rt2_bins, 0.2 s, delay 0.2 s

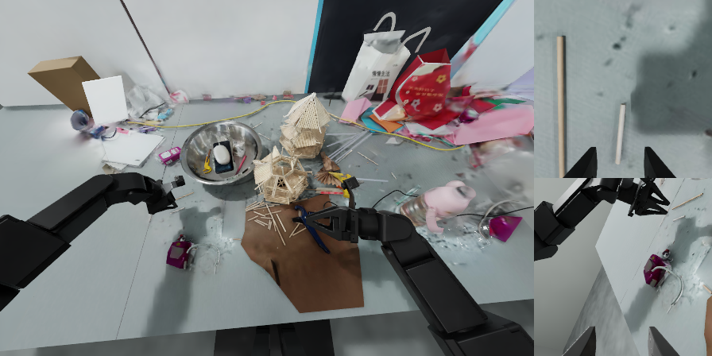R 329 -78 246, 11 98 -17, 44 -20 -88, 30. L 442 376 67, 9 -15 -98, -86 -51 0, 27. Base. Camera 217 25 650, 49 1 -87, 0 -100 -1

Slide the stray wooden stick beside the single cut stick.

0 128 128 128 128 128 128 178 125 130 124 129 130 122 187 128 128 128
